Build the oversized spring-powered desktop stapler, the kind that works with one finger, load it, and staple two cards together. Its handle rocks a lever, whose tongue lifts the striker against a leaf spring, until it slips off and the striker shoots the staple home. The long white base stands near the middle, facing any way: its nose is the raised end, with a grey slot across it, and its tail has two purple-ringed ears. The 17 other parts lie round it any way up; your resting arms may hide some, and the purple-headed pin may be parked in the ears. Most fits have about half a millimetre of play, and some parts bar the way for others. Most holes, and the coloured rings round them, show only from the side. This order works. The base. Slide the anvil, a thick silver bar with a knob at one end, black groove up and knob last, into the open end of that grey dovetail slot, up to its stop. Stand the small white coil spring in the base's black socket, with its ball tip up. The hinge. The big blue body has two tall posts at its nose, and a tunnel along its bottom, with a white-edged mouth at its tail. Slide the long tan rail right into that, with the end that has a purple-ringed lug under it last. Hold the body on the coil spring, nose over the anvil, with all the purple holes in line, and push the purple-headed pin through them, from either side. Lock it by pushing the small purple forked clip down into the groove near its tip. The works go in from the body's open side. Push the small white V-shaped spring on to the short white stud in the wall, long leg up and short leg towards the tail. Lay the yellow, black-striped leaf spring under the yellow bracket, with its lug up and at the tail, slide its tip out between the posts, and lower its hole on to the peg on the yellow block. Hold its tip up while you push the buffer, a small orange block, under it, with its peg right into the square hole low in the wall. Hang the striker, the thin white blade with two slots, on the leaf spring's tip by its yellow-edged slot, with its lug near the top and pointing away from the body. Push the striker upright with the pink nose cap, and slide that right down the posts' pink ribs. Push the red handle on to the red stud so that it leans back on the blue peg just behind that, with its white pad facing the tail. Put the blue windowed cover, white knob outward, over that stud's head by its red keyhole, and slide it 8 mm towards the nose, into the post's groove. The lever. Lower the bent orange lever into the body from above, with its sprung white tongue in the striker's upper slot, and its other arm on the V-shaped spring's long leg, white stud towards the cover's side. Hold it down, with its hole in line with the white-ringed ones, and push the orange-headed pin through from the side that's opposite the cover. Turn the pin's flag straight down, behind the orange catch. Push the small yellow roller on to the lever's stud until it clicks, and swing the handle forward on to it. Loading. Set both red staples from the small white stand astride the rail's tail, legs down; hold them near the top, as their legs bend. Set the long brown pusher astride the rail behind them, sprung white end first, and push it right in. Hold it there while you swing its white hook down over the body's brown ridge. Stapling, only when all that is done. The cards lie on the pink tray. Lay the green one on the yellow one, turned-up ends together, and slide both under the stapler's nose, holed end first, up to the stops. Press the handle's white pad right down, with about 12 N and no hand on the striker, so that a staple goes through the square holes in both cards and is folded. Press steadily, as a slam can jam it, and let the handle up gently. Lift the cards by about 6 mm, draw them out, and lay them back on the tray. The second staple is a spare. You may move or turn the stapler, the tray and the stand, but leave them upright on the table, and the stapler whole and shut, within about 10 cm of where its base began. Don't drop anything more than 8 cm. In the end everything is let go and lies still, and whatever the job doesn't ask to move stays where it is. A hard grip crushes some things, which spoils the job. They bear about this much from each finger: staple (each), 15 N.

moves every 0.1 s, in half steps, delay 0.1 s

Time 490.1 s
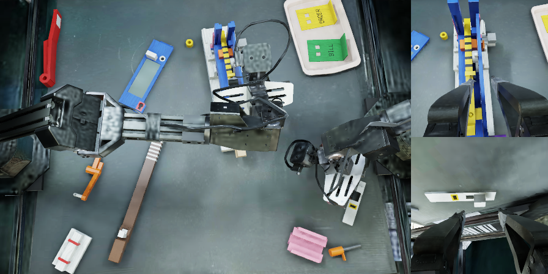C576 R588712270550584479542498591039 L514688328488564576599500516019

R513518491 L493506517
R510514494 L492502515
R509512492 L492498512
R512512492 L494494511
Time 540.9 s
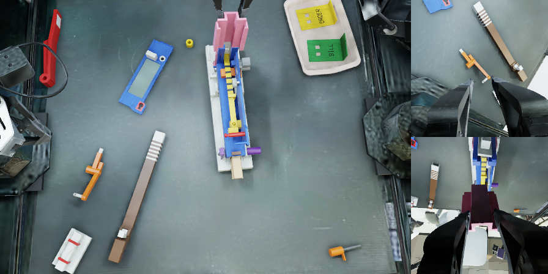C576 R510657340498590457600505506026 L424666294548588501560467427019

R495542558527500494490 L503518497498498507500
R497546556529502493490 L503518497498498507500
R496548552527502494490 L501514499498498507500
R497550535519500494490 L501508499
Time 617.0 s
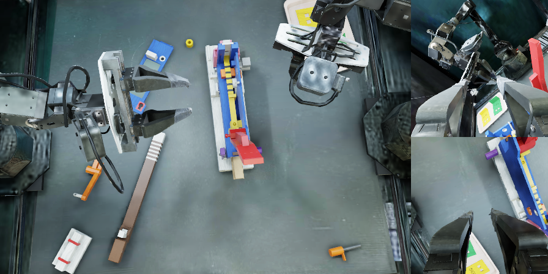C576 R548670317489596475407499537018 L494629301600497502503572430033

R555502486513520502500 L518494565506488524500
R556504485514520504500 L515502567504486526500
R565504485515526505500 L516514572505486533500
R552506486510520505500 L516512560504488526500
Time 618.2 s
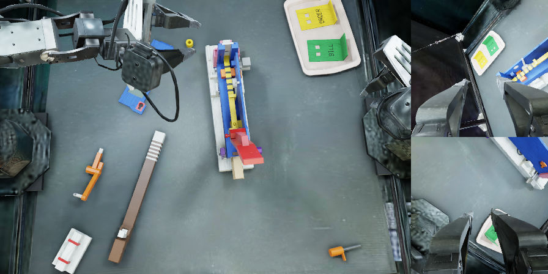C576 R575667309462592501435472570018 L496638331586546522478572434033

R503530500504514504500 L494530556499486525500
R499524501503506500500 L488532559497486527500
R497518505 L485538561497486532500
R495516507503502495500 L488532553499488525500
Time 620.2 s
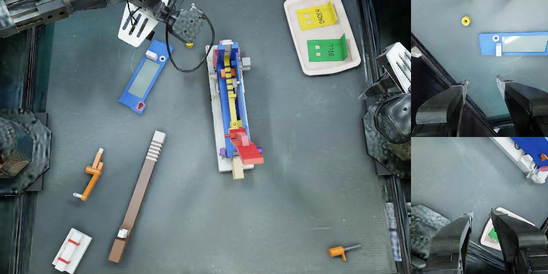C576 R575671309459591504439470573018 L472682361501598520454518413033

L478554509492492524500
L481558503492494521500
L483560502492494521500
L484550501493494517500
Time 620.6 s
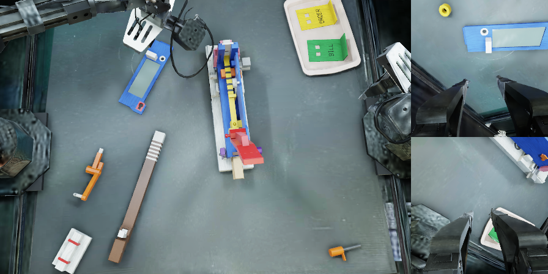C576 R575671309459591504439470573018 L469692361488598514455507411033

L489542502497496511500
L493536501498498507500
L493534498498498507500
L493530498
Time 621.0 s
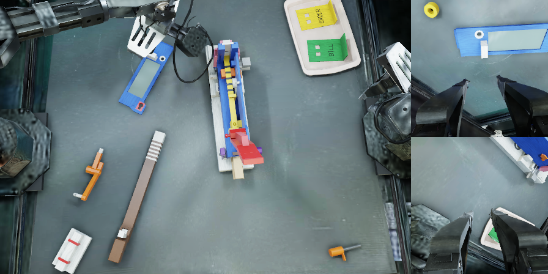C576 R575671309459591504439470573018 L468698360483598512456503410033

L495526497
L496522498
L496524496498498504500
L496524496
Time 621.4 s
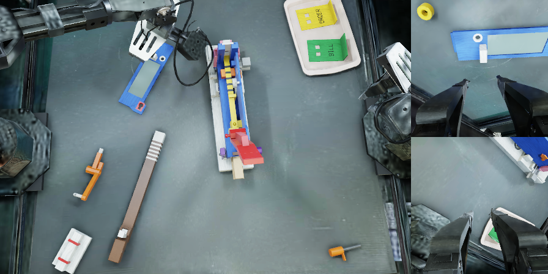C576 R575671309460591504439470573018 L467701360482598512457503410033

L496522496
L496516496
L497510497
L496506498
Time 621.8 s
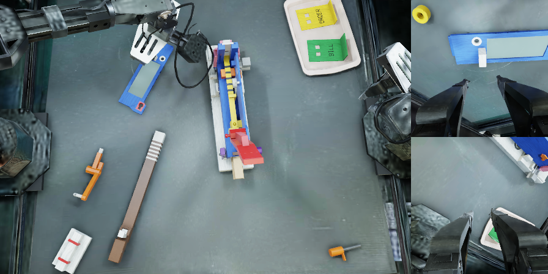C576 R575671309460591504439470573018 L467703360481598511457502410033

L497506500
L494506500
L497504500
L496504498
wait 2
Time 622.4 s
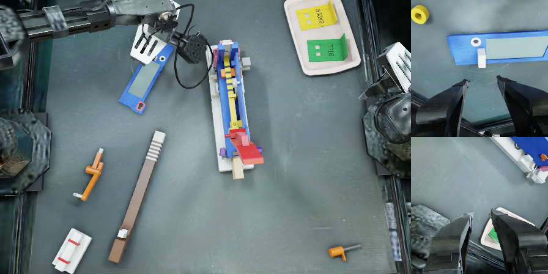C576 R575671309460591504439470573018 L467704360481597511457502410033

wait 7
L497518503
L496534504499500501500
L497530505
L495528507
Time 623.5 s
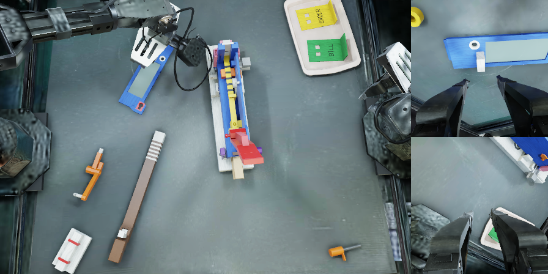C576 R575671309460591504439470573018 L467708359480597511456501410033

L494526508
L491524508
L492520509
L492516509
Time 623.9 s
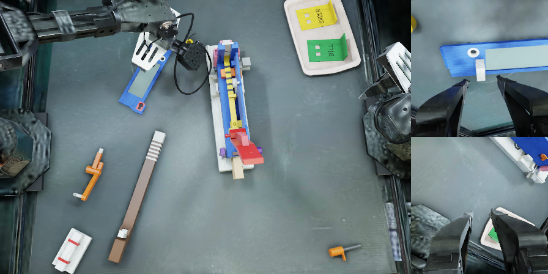C576 R575671309460591504439470573018 L466712359480597511456501410033

L492514509
L492516509
L492518509
L494514508
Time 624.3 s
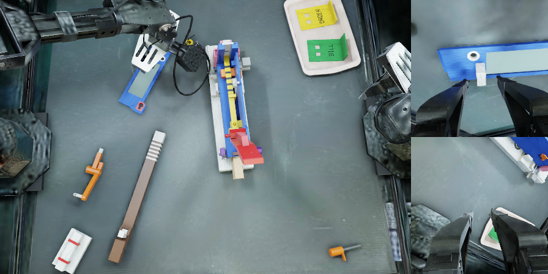C576 R575671309460591504439470573018 L466715360480597511456501410033

L494508508
L494504508
L495502507
L494500508
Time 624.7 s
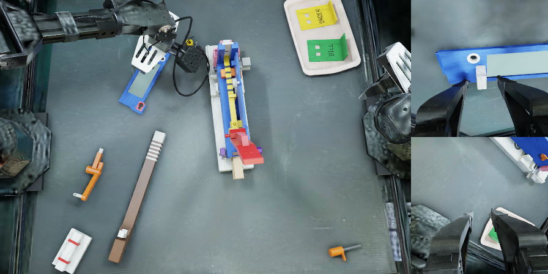C576 R575671309460591504439470573018 L465716360480597511456501410033

L495500507
L495500507
L497500505
L498500504
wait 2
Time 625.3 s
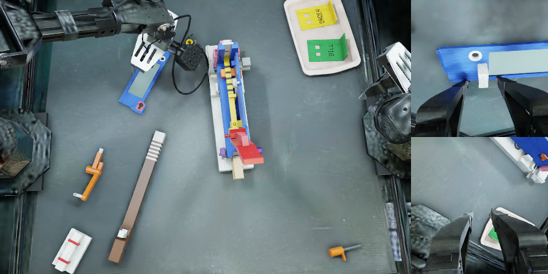C576 R575671309460591504439470573018 L465716361480597511457501410033

hold
L500500500500498500467
L500498500500500500467
L500500500500500500480
L501498501500500500490
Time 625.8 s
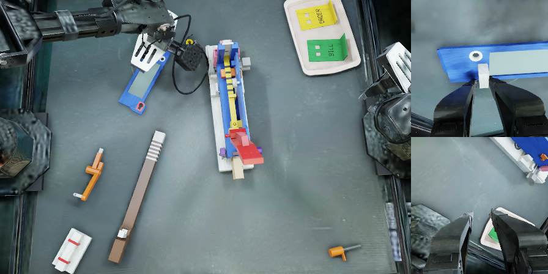C576 R575671309460591504439470573018 L465716361480597510457501410011

L500500500499500499490
L500500500500500500490
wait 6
R501494501495512497500 L500476500
R500490500489522494500 L500452500
R494486502486530494500 L504424504502500496490
R487488504486530494500 L512404508503500492490
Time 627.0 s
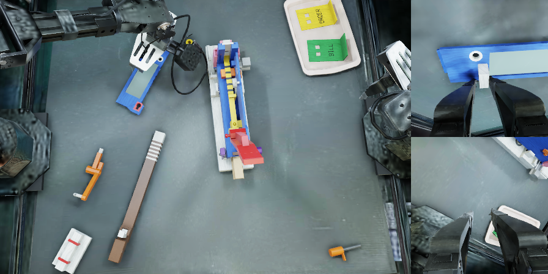C576 R575670308463593503446475580018 L463712360477597509457499410011

R483490502486528494500 L515398508505500490490
R477494502485532492500 L524404508510496478490
R472496501484538491500 L531410510515494465490
R467498502484542491500 L539432514520490456490
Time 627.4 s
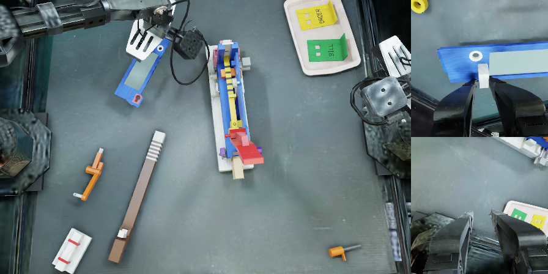C576 R572669307468595501462486591018 L467698361486598513459506409011

R464498502483540493500 L536456511520490456490
R460500503483540493500 L532478509518490457490
R456500505485542492500 L529484509517490456490
R454500503485542492500 L529490509517488456490
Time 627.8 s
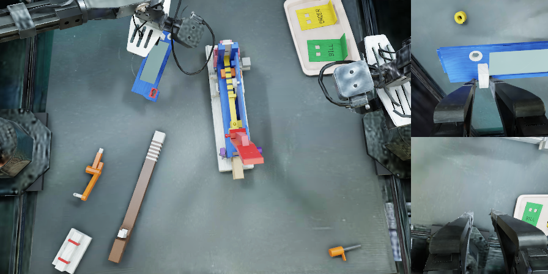C576 R566670306475597498486498599018 L472694363510597523468525409011

R454502503485542492500 L529492509515488454490
R454502503486542494500 L528492507515490454490
R454504503486542491500 L528494504514490453490
R453504504488542492500 L528492499511492452490
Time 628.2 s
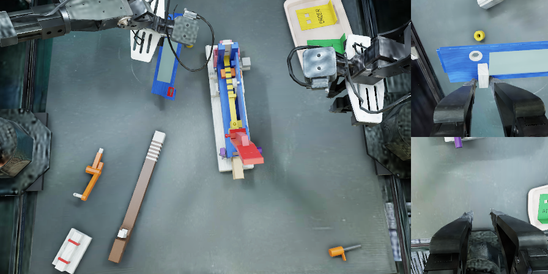C576 R558672305481598495512508599018 L476694364532589532484539409011

R453502504488542492500 L526494493510492454490
R453502504488542492500 L526490487507494454490
R453504504489542491500 L525490480506498452490
R453502504491542492500 L526488472501500451490
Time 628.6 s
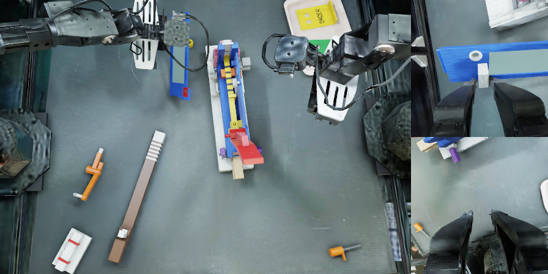C576 R550674304487599491538513592018 L480695362553576538500544410011

R453502504491542492500 L525488465499502450490
R453504504492542491500 L521488457494504452490
R453504504491542490500 L520488453493504453490
R454504506492542491500 L519486446488506454490
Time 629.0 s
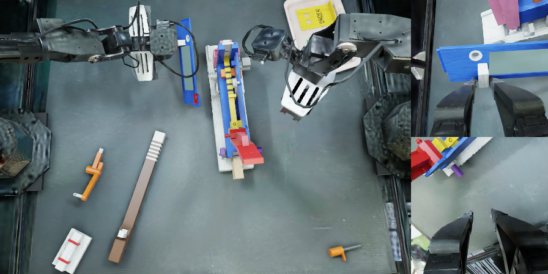C576 R541677303492599487561515578018 L483695356572560535511541409011

R456504505492542491500 L515488439484508455490
R456504505494542490500 L515488430481512458490
R456504505494542490500 L511490426480514459490
R457504506495542488500 L513496421478516463490
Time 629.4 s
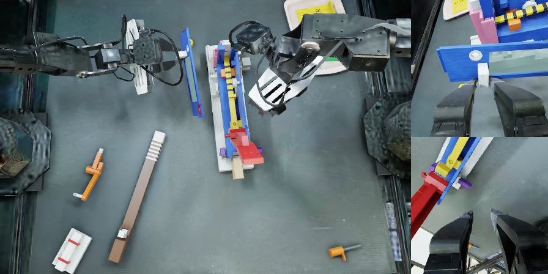C576 R533679302497599484580512558018 L485693347586542527516527405011

R459502505495540488500 L512502420475516466490
R463502504496540490500 L523510421475516469490
R469502504496538493500 L530518428476516473490
R477498504498528494500 L526520445481512482490
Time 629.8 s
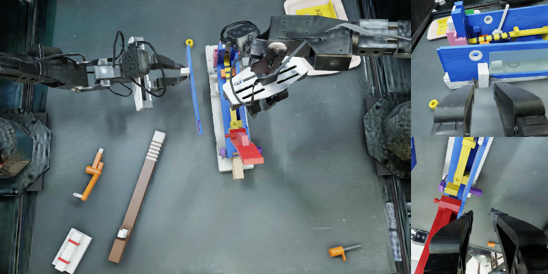C576 R525683301501598480593506536018 L489694336595527515512511401011

R480496505498526494500 L527518468489506491490
R480498505499526496500 L529516482495504497490
R483496505499524496500 L533510489
R488494505500516497500 L527504494
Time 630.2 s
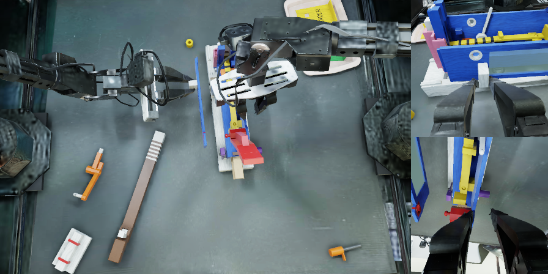C576 R521685301504597478598501521018 L493698332596525511510506401011

R493490504501514499500 L524502494
R496490504500514500500 L523500496
R497490503500512500500 L524500494
R497490503500512500500 L523500496
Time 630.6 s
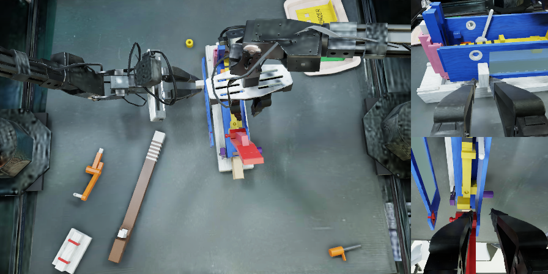C576 R520687301505597476599498514018 L497698333596524511510506401011

R496490504501512501500 L523498496
R497490505503512500500 L520498495
R497488505503508503500 L514500495
R498484504 L509500492
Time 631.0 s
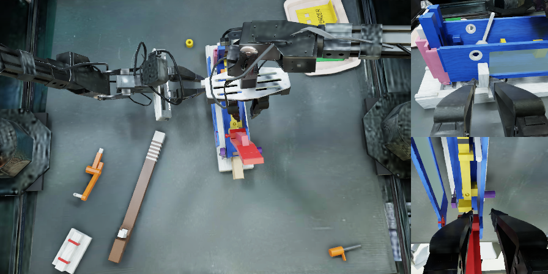C576 R519688300506597476600496508018 L499698333596524511510506401011

R500482506 L506498495
R500482506 L505498493
R500482506 L505500493
R500482506 L505498493
R500482506 L506498495
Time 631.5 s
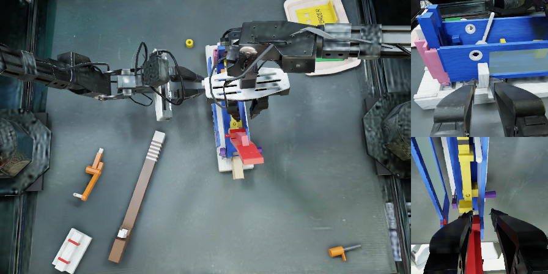C576 R519688301505597476600497507018 L499698332596524511509506401011

R500488503 L504496496
R500492503
R500496500
hold
